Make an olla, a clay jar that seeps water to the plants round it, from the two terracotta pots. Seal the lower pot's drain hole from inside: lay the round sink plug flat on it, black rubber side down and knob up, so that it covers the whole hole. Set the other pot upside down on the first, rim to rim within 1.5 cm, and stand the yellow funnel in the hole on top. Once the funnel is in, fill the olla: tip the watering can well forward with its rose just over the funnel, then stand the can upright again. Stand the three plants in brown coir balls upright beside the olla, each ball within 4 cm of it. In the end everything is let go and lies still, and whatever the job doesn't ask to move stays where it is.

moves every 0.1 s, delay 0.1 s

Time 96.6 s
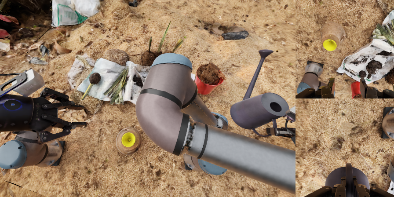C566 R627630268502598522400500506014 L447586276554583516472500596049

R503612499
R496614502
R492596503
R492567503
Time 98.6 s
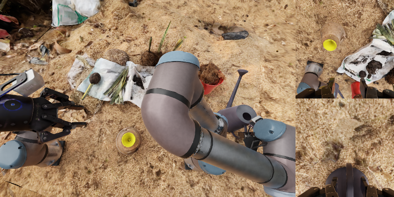C566 R626665268501598522400500506046 L447586276554583516472500596049

R499433492
R499422494
R499416496
R499412498
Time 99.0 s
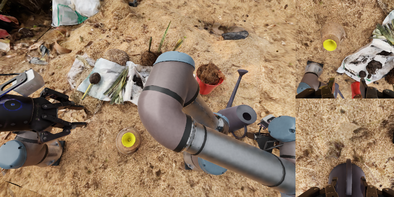C566 R627651266501598522400500506046 L447586276554583516472500596049

R499413499
R499414499
R499427500
R499440500
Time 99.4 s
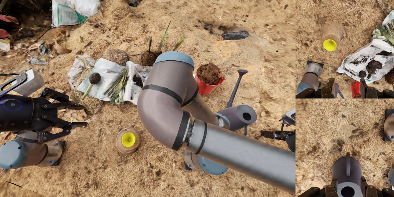C566 R627630266502598522400500506046 L447586276554583516472500596049

R499459500
R499475500
R499487500
R499494500
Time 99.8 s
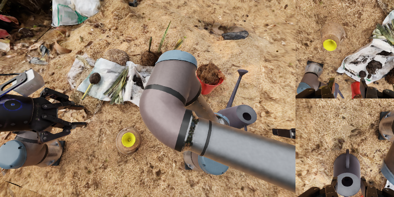C566 R626619266502598522400500506046 L447586276554583516472500596049

R499497500
hold
hold
hold
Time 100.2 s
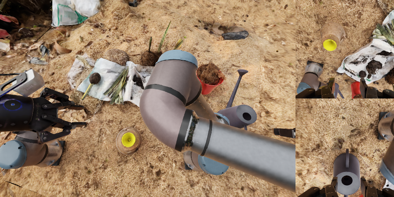C566 R626617266501598522400500506046 L447586276554583516472500596049

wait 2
L504499502
L514498507500497499500
L530497516500494498500
L549497529501489496500
L568500545502485495500
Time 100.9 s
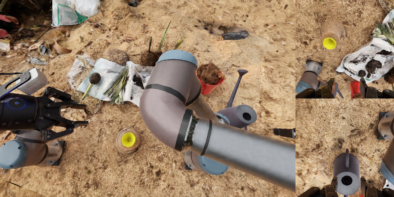C566 R626617266501598522400500506046 L450586278554583517470500595049

L585505564503481494500
L597513585503477493500
L577513572503482494500
L580523590503479494500
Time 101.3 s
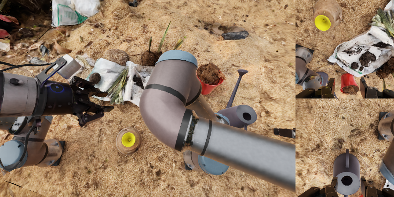C566 R626617266501598522400500506046 L469587291554580526457500590049

L580535609504477493500
L563531591503482495500
L563545614504479494500
L544536587503484496500
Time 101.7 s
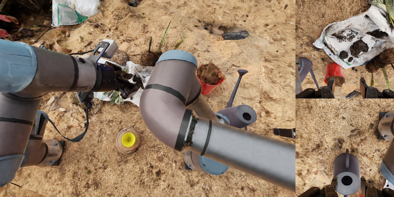C566 R626617266501598522400500506046 L487593313553576537442500582049

L543550611504481495500
L537566632505478495500
L527556611504482496500
L519570629505480495500
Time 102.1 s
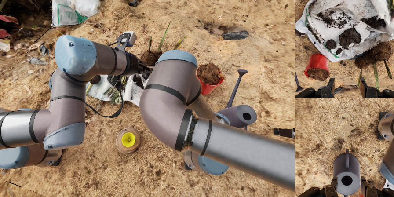C566 R626617266501598522400500506046 L499605338549573548430501572049

L510554596504485497500
L502566611504483496500
L492576620505482496500
L490563597504485497500
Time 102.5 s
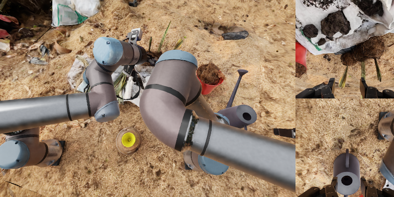C566 R626617266501598522400500506046 L502619365544569557421501561049

L482569601504485497500
L476568594504485497500
L474564586503487498500
L476552569503489498500
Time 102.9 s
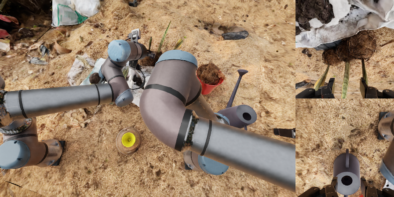C566 R626617266501598522400500506046 L499636389538566565413501550049

L482536547502493499500
L489522528501495499500
L494512515
L497506508
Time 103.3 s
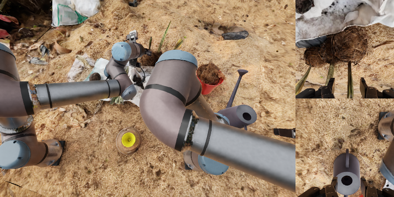C566 R626617266501598522400500506046 L495646402534565568410502544049

L498503504
L499501503
L499501502
hold
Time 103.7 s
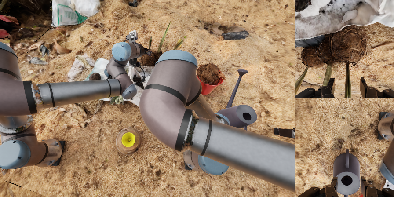C566 R626617266501598522400500506046 L494647404534564569410502543049

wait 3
L506508510
L517529532
L526551554
L527558559
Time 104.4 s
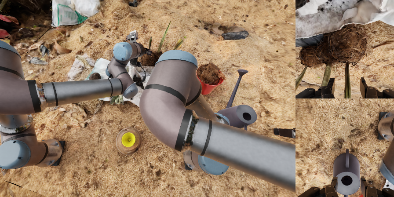C566 R626617266501598522400500506046 L495649407533564569409502542049

L521548548
L513533532
L507519517
L503510508
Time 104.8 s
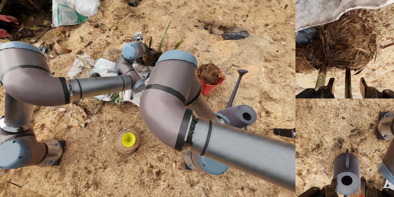C566 R626617266501598522400500506046 L501661419533564569409502542049

L502505504
L501502501
hold
hold
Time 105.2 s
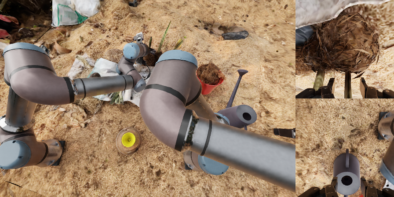C566 R626617266501598522400500506046 L502663420534564569409502542049

L500498498
L499498499
L499498499
L500498499
L500497499
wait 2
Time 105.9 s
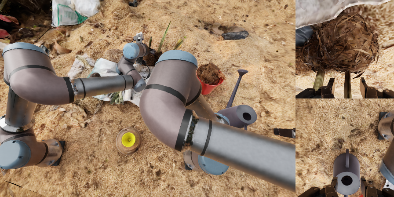C566 R626617266501598522400500506046 L501663420533564569409502542049

hold
hold
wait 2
L500501500500499500460
L500501500500499500460
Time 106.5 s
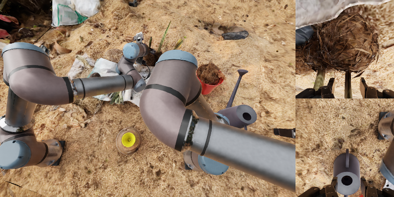C566 R626617266501598522400500506046 L501663420534564569409502542049

L500501500500499500460
hold
L500501500500500500465
L500501500500500501479
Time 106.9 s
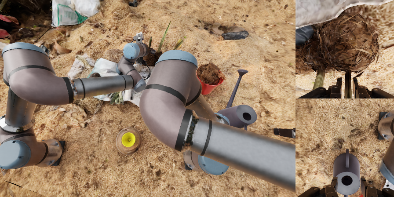C566 R626617266501598522400500506046 L501663420533564569409502542017

L500501500500500501489
L500501500500500501490
L500501500500500500490
hold
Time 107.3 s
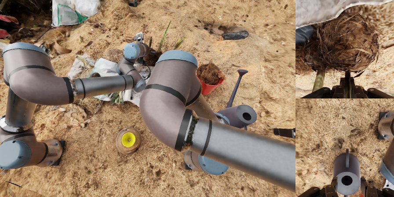C566 R626617266501598522400500506046 L501663420533564569409501542011

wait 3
L499494500
L498488500
L497475499
L496463499
L494445499500503500490
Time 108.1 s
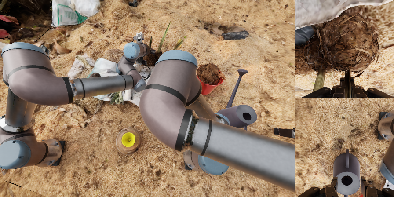C566 R626617266501598522400500506046 L501661420533565569409501542011

L492433499501505500490
L490426498501512500490
L488422497501518499490
L487427496500524499490
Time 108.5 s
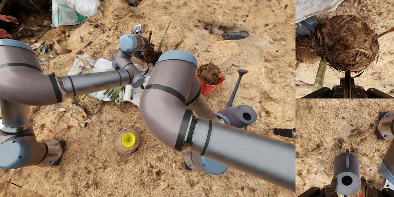C566 R626617266501598522400500506046 L500648419536565567411501546011

L487434495500528499490
L487442495500530500490
L487448495501531500490
L488454495501529499490
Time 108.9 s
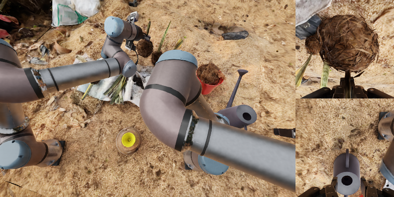C566 R626617266501598522400500506046 L497634418549565557423502564011

L489458496501528499490
L491465496501523499490
L493471497501519499490
L495478498501513499490
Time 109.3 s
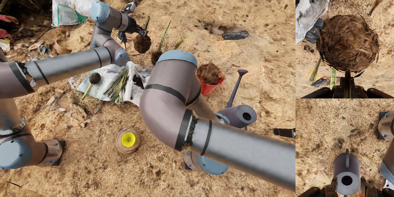C566 R626617266501598522400500506046 L495625417561565545440502580011

L496484499501508499490
L497488500501504499490
L498491501
L499492501
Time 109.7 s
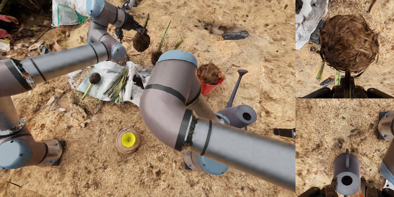C566 R626617266501598522400500506046 L494622416565565539447502585011

L499493501
L499493501
L499495501
L499497500
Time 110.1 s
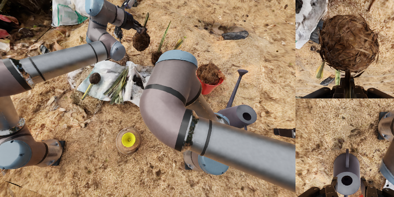C566 R626617266501598522400500506046 L494621417566564539448501585011

hold
hold
hold
L500502500
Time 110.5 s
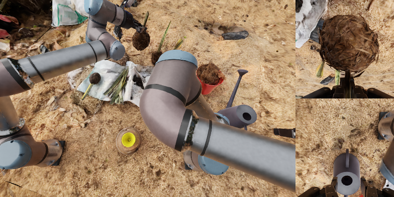C566 R626617266501598522400500506046 L494620417566564540448501585011

L500502500
L502502495499501501490
L505501480499504501490
L510499458499509502490
L516496428499516502490
L518494399500522503490
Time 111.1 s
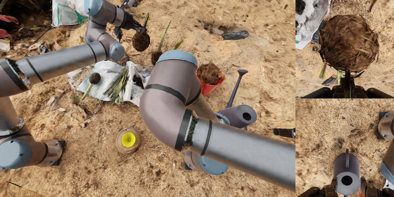C566 R626617266501598522400500506046 L494620413566565537450501586011

L517494370500528503490
L512495392500523502490
L506497373500527502490
L497499355500530502490
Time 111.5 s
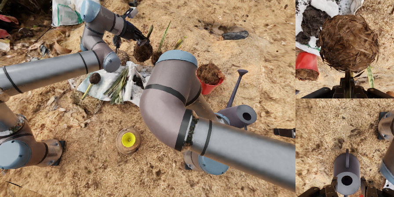C566 R626617266501598522400500506046 L498619387571567524467501594011

L496500381500525502490
L486503360500529502490
L487503396500522501490
L475507372500527501490
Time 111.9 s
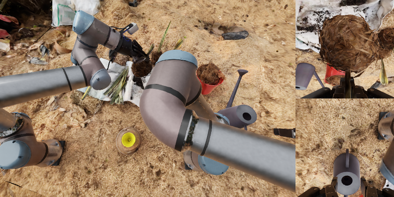C566 R626617266501598522400500506046 L497619356573568508489500599011

L460512352500533501490
L465511377500527501490
L450517361499532500490
L460514399499523500490
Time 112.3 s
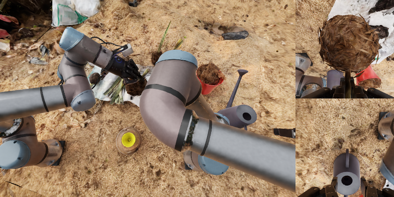C566 R626617266501598522400500506046 L490621325572568491512500599011

L446519383499528499490
L431524373499531499490
L442521396499526499490
L429526390499528498490
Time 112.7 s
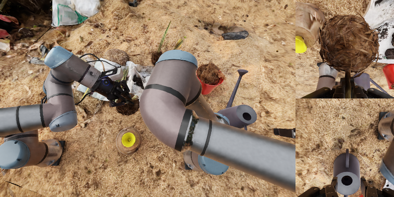C566 R626617266501598522400500506046 L477625297569568474534501594011

L421530392498529498490
L436525416498523498490
L430528417498524498490
L429529423498523498490
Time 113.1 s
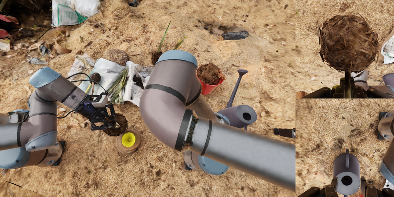C566 R626617266501598522400500506046 L461631273562567459554501584011

L429530428498523498490
L435528438498520498490
L449522453499516498490
L466515470499510499490
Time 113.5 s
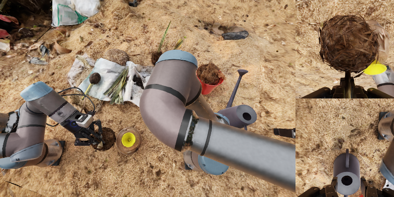C566 R626617266501598522400500506046 L444638256555565447568502573011

L480509482499506499490
L490504491499503500490
L495502495
L498501497
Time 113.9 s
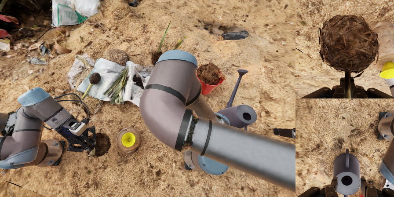C566 R626617266501598522400500506046 L438641251552564444573502569011

L499500498
hold
hold
hold
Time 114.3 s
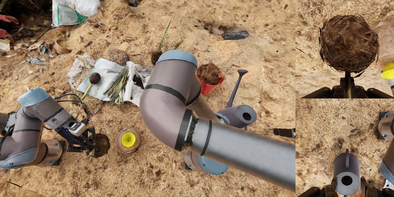C566 R626617266501598522400500506046 L437641250551564443573502568011

hold
L502504500
L504513501
L506528501
L507544502
L505555501
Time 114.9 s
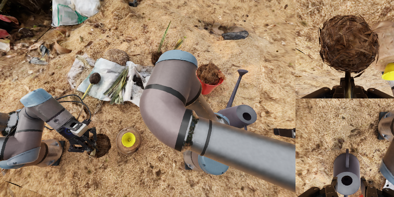C566 R626617266501598522400500506046 L438643250551564443573502568011

L502561501
L497561500
L494554500
L492542499
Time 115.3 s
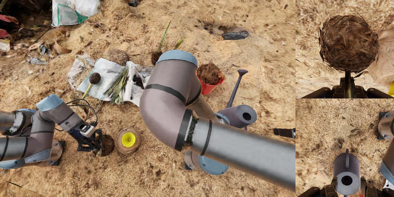C566 R626617266501598522400500506046 L439657250551564443573502568011

L494528500
L495516500
L497509500
L498504500
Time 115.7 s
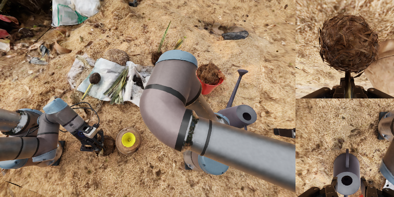C566 R626617266501598522400500506046 L438665250551564443573502568011

L499502500
hold
hold
L500501501500500500538
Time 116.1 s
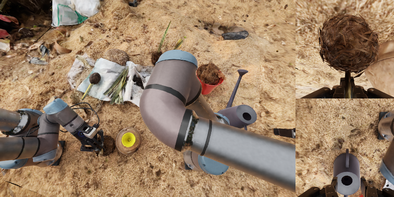C566 R626617266501598522400500506046 L437666250551564443573502568011

L500501501501500500538
L500500501501500500538
L500500501501500500538
L496493505500500500528
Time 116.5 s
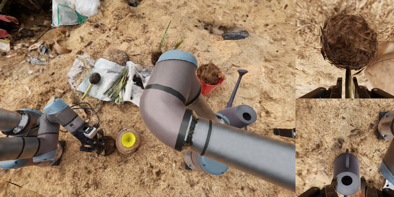C566 R626617266501598522400500506046 L437666250551564443573502568028

L492485508500500500514
L485469516
L479454524
L478438525
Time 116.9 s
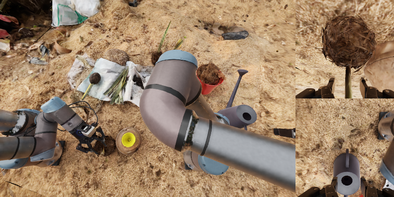C566 R626617266501598522400500506046 L436663252551565443573502568049

L478426524
L481419520
L483415516
L486425512
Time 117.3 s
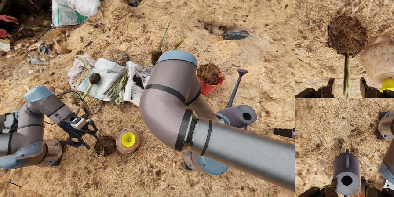C566 R626617266501598522400500506046 L431647258551565443573502568049

L489436509
L492456506
L495472504
L498484502
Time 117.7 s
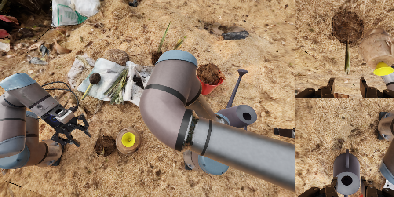C566 R626617266501598522400500506046 L428632260551565443573502568049

L499492501
L500496501
L500497500
hold
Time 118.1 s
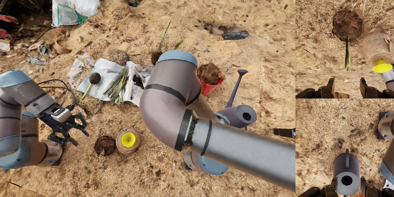C566 R626617266501598522400500506046 L428629261551565443573502568049

hold
hold
hold
hold
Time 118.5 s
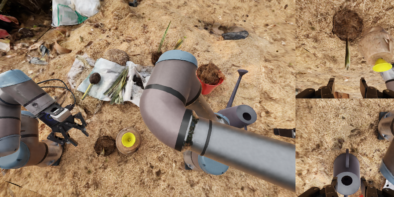C566 R626617266501598522400500506046 L428628261551564443573502568049

hold
L504500504500499500500
L515499515501495502500
L531496533503489505500
L552494556505481509500
L572493581507473512500
L592494606508464514500
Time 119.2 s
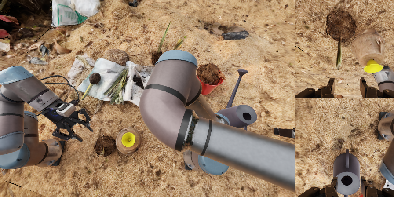C566 R626617266501598522400500506046 L434627267553567449567503574049

L576496589507470511500
L587498608507464510500
L564500581505473507500
L578503605506465507500
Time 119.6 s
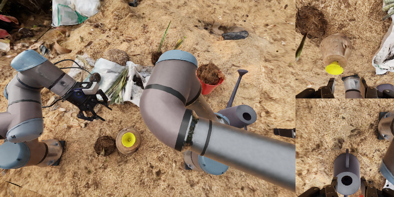C566 R626617266501598522400500506046 L454626290557575468545503589049

L590508630507457507500
L575508610506464505500
L584513633506456504500
L561512600505467502500
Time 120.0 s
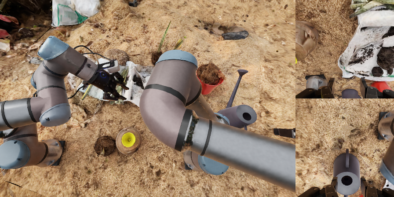C566 R626617266501598522400500506046 L473627316559580490516500599049

L568518622505459500500
L550515593504469500500
L557522616505461498500
L559530633506455495500
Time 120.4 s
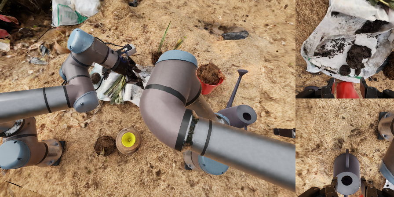C566 R626617266501598522400500506046 L489630342558580512485496599049

L547526610505463495500
L546533620506458493500
L539537621506457491500
L529531595505466492500
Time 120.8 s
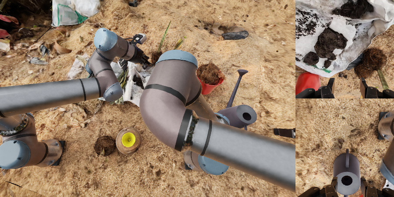C566 R626617266501598522400500506046 L502636371554577534453493588049

L524533594505466491500
L518533586505469491500
L513532577505471491500
L509527561504477492500
